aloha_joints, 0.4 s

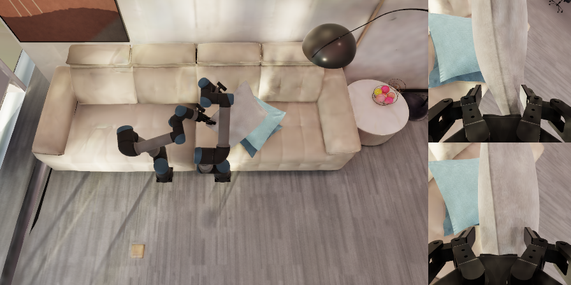R joints -183 -102 64 -52 -125 52, 322 -274 1049, -3 -57 -82, -81 -47 35, 68. L joints 103 -115 101 -126 -95 -30, 209 -167 987, 9 -76 -65, -79 -45 42, 53. Camera -914 -184 2895, 44 0 -90, 0 -100 0
[1.791, -2.011, 1.771, -2.198, -1.651, -0.516, 0.63, -3.192, -1.779, 1.111, -0.908, -2.180, 0.901, 0.80]

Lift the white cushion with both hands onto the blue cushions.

[2.179, -1.619, 1.717, -2.578, -2.267, -0.511, 0.19, -3.278, -1.470, 1.045, -0.804, -2.372, 0.950, 0.38]
